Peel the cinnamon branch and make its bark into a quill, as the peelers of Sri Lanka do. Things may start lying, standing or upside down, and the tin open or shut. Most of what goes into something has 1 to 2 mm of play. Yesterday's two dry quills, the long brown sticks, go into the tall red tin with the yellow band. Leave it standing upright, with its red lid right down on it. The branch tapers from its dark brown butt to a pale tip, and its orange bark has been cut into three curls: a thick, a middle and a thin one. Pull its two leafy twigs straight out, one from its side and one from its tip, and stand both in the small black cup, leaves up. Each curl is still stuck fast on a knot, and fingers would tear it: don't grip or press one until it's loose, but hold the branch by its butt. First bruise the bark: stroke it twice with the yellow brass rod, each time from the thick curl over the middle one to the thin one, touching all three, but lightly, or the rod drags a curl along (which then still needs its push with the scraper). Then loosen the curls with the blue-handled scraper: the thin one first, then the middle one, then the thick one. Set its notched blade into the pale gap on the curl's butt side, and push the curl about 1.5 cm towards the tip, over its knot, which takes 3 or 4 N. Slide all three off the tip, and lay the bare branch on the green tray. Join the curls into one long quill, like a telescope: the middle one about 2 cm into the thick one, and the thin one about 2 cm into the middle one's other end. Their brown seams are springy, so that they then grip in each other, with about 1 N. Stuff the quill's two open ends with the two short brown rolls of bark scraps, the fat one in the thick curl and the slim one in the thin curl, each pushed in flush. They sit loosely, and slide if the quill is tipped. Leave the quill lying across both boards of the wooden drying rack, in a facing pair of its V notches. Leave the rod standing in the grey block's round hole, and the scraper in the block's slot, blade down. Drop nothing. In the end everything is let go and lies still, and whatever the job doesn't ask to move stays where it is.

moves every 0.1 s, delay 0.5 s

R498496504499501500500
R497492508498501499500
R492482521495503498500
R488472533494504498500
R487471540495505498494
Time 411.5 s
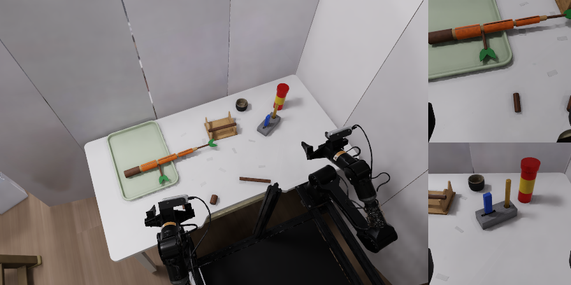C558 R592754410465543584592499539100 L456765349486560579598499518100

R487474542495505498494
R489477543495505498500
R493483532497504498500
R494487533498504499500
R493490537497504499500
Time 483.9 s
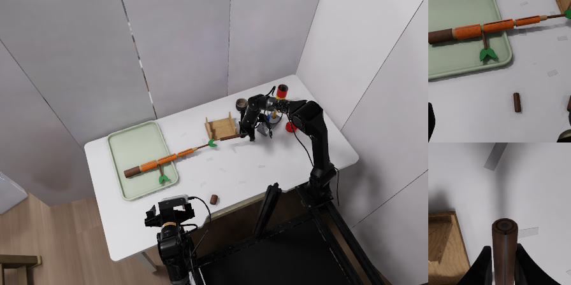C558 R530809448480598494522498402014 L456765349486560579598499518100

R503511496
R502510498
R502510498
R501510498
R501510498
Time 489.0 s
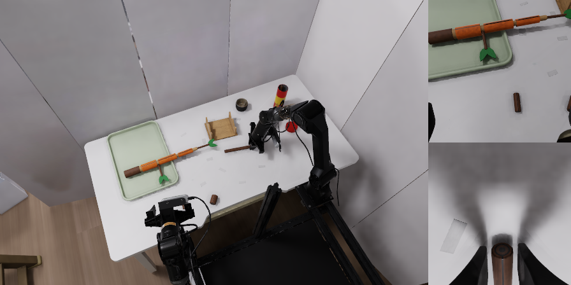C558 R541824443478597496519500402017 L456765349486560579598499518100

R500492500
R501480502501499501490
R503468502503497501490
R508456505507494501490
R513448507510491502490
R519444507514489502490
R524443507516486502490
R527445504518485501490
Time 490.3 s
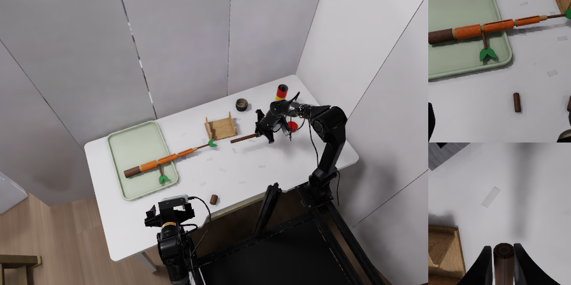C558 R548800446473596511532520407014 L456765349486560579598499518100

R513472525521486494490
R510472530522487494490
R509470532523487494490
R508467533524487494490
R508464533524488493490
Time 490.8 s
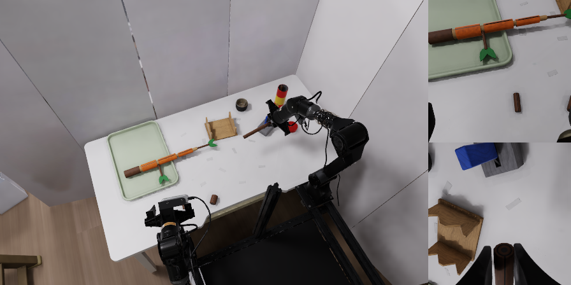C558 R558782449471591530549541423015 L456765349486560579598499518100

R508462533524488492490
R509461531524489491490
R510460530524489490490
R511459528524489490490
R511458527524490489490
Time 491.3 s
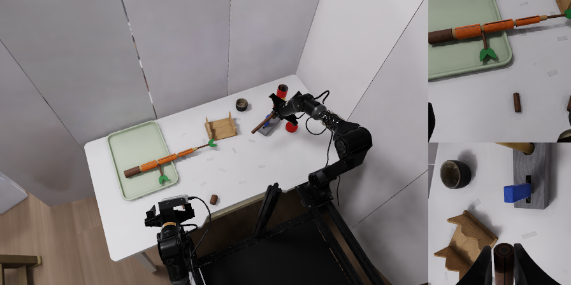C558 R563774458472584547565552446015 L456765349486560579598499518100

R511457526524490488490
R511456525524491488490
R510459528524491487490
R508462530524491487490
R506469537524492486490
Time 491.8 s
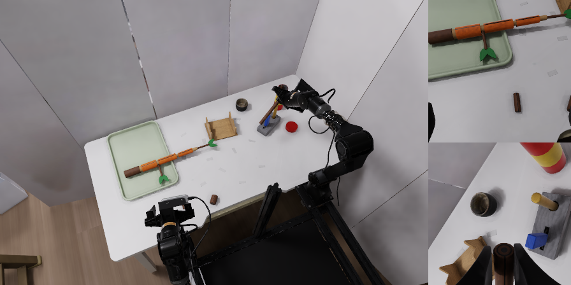C558 R568763468474572564579554471014 L456765349486560579598499518100

R504476542523492485490
R504484546522493485490
R506487548522494484490
R509489547522496484490
R511488546522497484490
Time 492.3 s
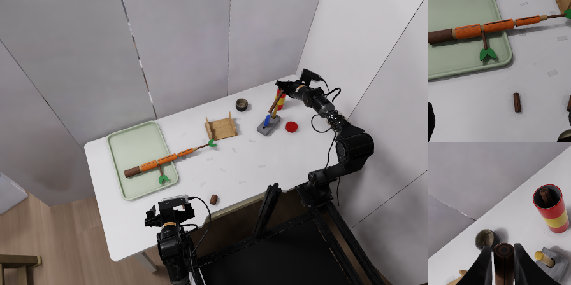C558 R573752477476557578590544495014 L456765349486560579598499518100

R512488540520499484490
R512488536519500485490
R510487527515501490490
R507487520512501493490
R503486512508501497490
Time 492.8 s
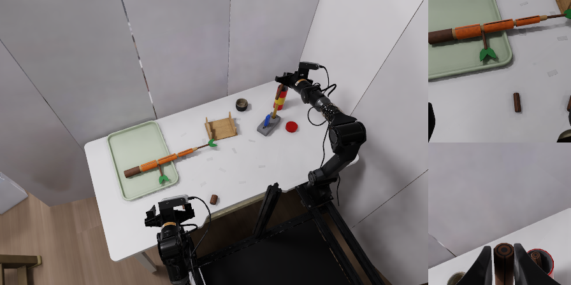C558 R577752494480542589597522512014 L456765349486560579598499518100

R500486508506501499490
R500489506505501500490
R499492506504500501490
R498500505504500501490
R498508504503500501490
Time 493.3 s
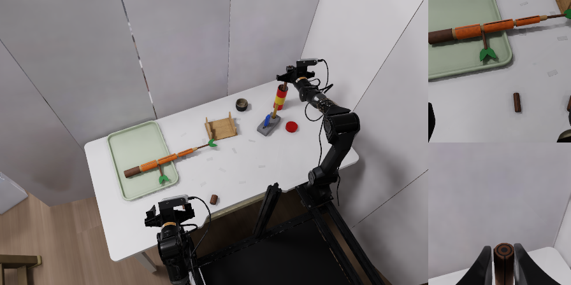C558 R581753504485530594599502515014 L456765349486560579598499518100

R498518504503500501490
R498526504503499501490
R498532504504499501490
R499534504504499501490
R499520504504500502490
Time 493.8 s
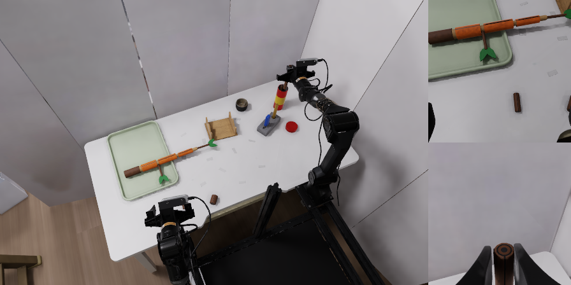C558 R582754505486529595599500514014 L456765349486560579598499518100

R499518504504500502490
R499517505504500502490
R499520505504499502490
R499513504504499501490
R498508503504499501490
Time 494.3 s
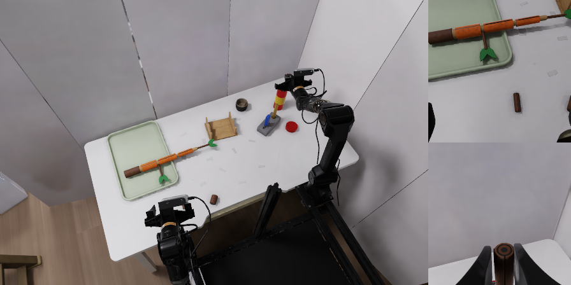C558 R582769506487529595599500514014 L456765349486560579598499518100

R498505504504499501490
R498506504503499501490
R498506503503499501490
R497505503503500502490
R497502503503500502490
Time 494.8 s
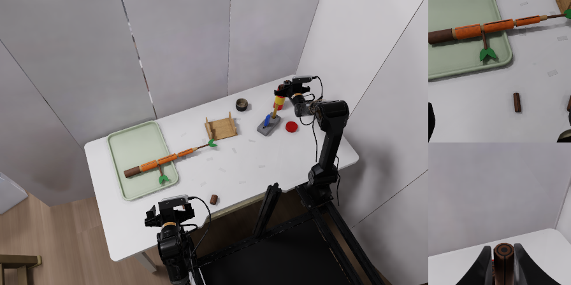C558 R583779506487528595599500514015 L456765349486560579598499518100

R497501503503499502490
R497502503503499502490
R498502503503500502490
R498499503503500501490
R498497502
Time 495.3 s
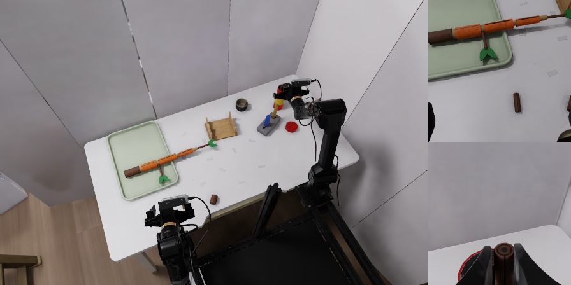C558 R583784506487527595599500514015 L456765349486560579598499518100

R497495502
R497495502
R497494503
R497495503
R497495503
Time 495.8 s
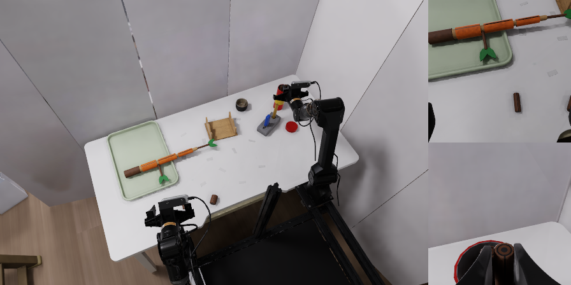C558 R583786506486526596599500514015 L456765349486560579598499518100

R497495503
R497494503
R497494503
R497495502
R497495502
R497495502
R497495502
R497495502
R497496502
R498497502
R499497502
R499497502
R499497502
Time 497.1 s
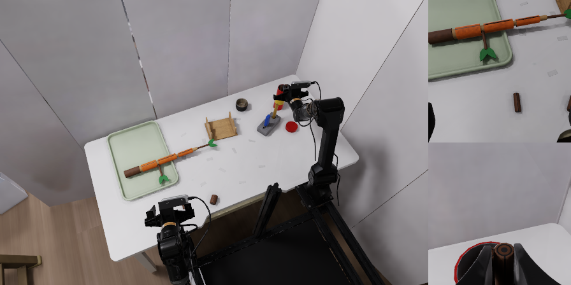C558 R583786506486526596599500514015 L456765349486560579598499518100

R499497502
R499497502
R499498502
hold
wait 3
R499500500500500501514
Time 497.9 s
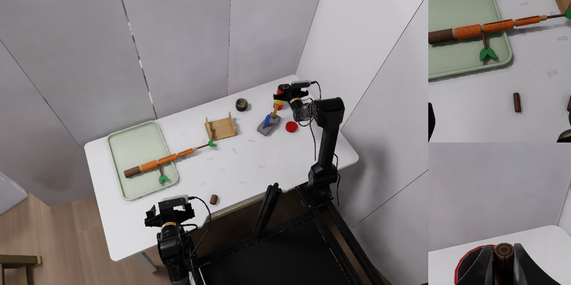C558 R583785507486524596599500514015 L456765349486560579598499518100

R499500500500500500509
R500500500500500500506
hold
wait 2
R501497496
R501493493
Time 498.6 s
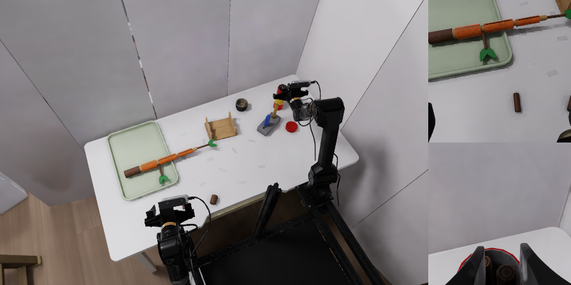C558 R583785507486524596599501514024 L456765349486560579598499518100

R504482489497500499525
R507475484495501497525
R511477482489501494540
R514483481485501492533
R517501481480500490528
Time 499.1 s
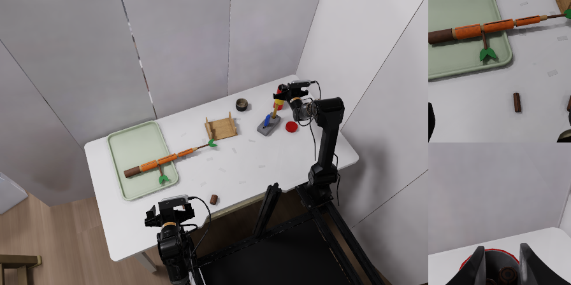C558 R583785507486524596599501514023 L456765349486560579598499518100

R518514482478500489512
R518526481477499489505
R517532479476498489500
R519533476476498490500
R520532475476498489500
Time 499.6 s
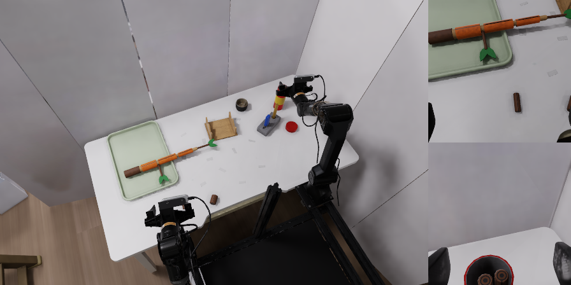C558 R585775502488533594599497514079 L456765349486560579598499518100

R521531472477497489500
R521532470477497489500
R515523478484497492500
R512525477484496494500
R510530474483495495500
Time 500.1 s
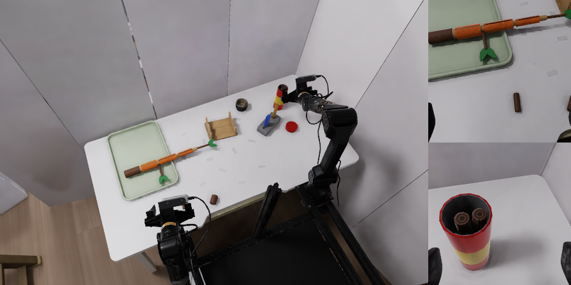C558 R591785494492562578598491517087 L456765349486560579598499518100

R508528476484496497500
R504529474484495499500
R501528473484494500500
R499527473484494501500
R499522478487496501500
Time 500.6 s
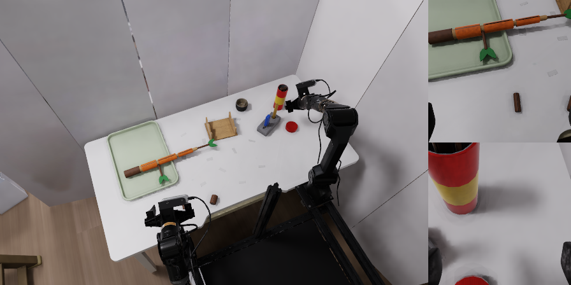C558 R596795485497579561596486524087 L456765349486560579598499518100

R499519479489496502500
R499516481490496502500
R498515481491496502500
R498514481491496502500
R498513483492497502500
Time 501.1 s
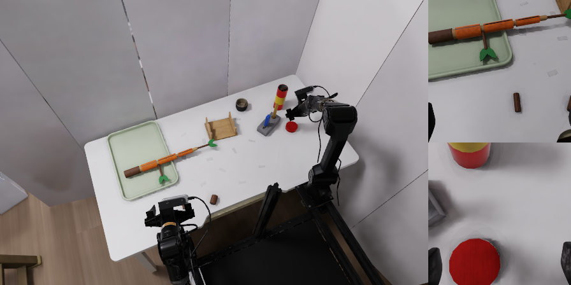C558 R597804477494589546594490533087 L456765349486560579598499518100

R499512484492497501500
R499512484493497501500
R498512483493497502500
R498511484493497502500
R499509486493498502500
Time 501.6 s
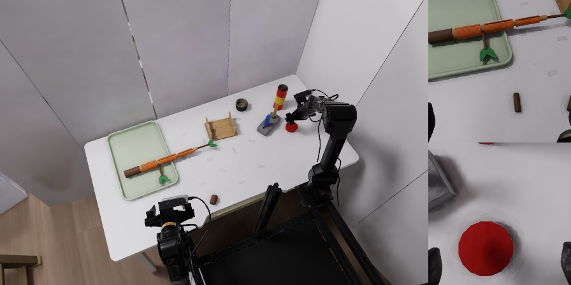C558 R596808473489592538593495538087 L456765349486560579598499518100

R500507488494499501500
R501506490496499501500
R501504492497500500500
R501504492497500500500
R501505492497500500500
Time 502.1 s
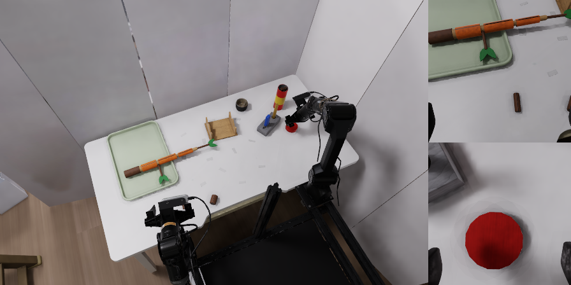C558 R595810471487593533591498541087 L456765349486560579598499518100

R501505492497499500500
R501504492497499500500
R501504492497499500500
R501505492497499500500
R501505492497499500500
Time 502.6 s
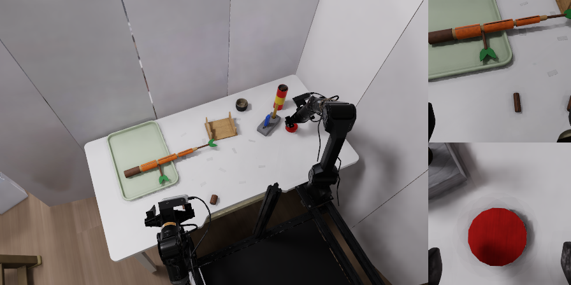C558 R594811470486594532591500541087 L456765349486560579598499518100

R501505492497499500500
R501504492497499500500
R501504492497499500500
R501504492497500500500
R501504492497500500500
R501504493497500500500
R501504493
R501503493
R500503493
R501503493
R501503494
R501503493
R501503493
R500504493
R501503493
R501503493
R501504493
R500504493
R501503493
R501503493
R501503494
R501504493
R501504493
R500503493
R501503494
R501503493
R501504493
R501503494
R500503493
R501503493
R501504493
R500504493
R501503493
R501503494
R501503494
R501503493
R501503493
R501503494
R501503493
R501503493
R501503494
R500506494
R500507495
R499513497497499500496
R498516500
R497519503499499500493
R497517505500500500495
R497514506
R497509504
R497507504
R497507504
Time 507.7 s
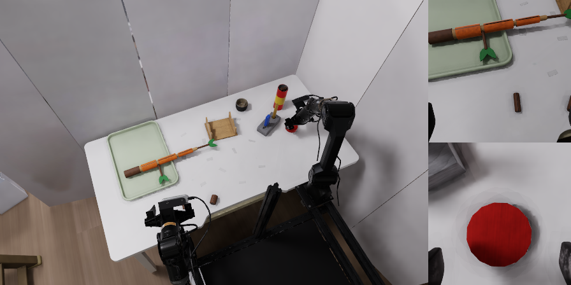C558 R595815469486595529591501541083 L456765349486560579598499518100

R496507504
R496508504
R496507503
R497506503
R497504502
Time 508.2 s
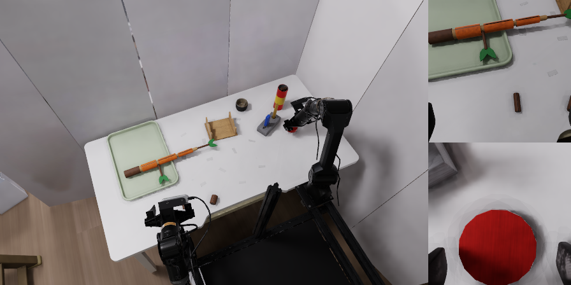C558 R594820471487595529592501540080 L456765349486560579598499518100

R498501502
R498500501
R498500501
R498500501
R498500501
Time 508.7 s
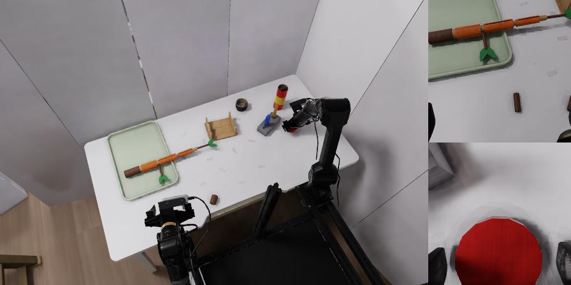C558 R594823472487595529592501540080 L456765349486560579598499518100

R498500500
hold
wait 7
R500500500500499501468
R500500500500499501468
R500500500500500500481
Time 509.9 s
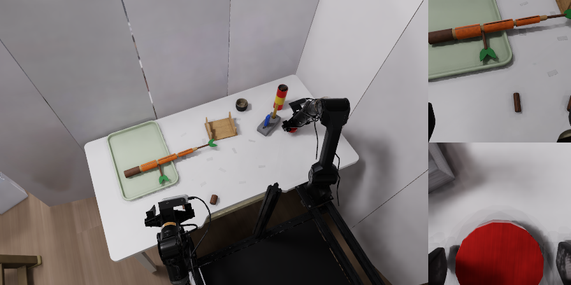C558 R593823472487595530591500540080 L456765349486560579598499518100

R500500499499500500490
R500500499499501500490
R501500499499500500490
R501496499
R501493499
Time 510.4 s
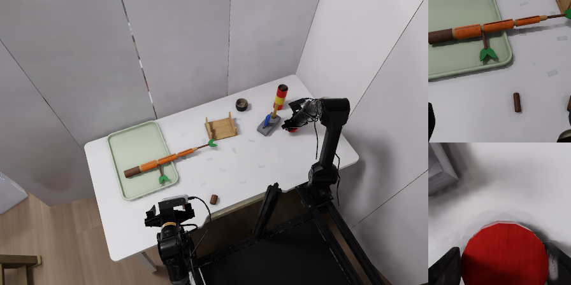C558 R593823472486594530591501542058 L456765349486560579598499518100

R499481501500501500490
R498470504501502500490
R496456511502505501490
R493448516503506501490
R490443521504509501490
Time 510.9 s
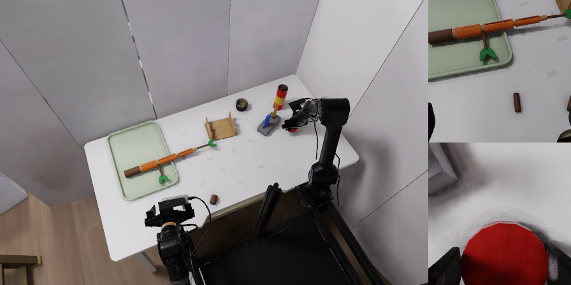C558 R593823472486595529591501541058 L456765349486560579598499518100

R488440523504511501490
R487440525504512501490
R487439525504512501490
R489444522504511500490
R491449519504511500490
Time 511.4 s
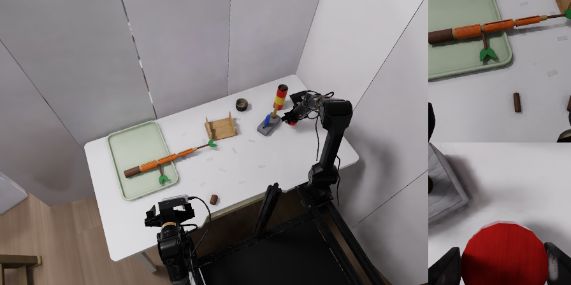C558 R591810476486594532593502537058 L456765349486560579598499518100

R495461514503509500490
R498471510502507500490
R501483505501504499490
R503491501
R503496500
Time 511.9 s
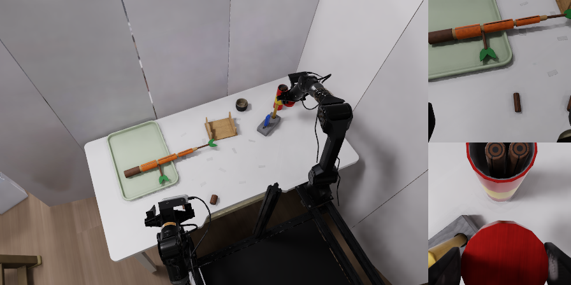C558 R585790486489592538597502524058 L456765349486560579598499518100

R503497500
R503496500
R503496501
R503496501
R503496501
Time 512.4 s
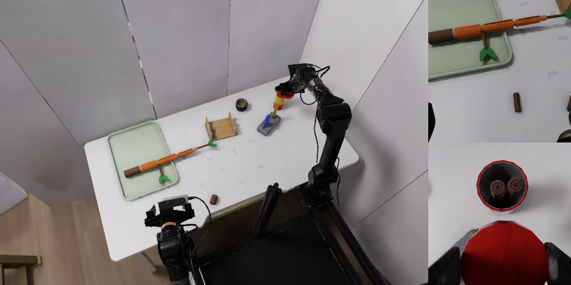C558 R583780491492591541599502517058 L456765349486560579598499518100

R504497501
R503497500
R503497500
R503497500
R502497500
R502497500
R502497500
R502497500
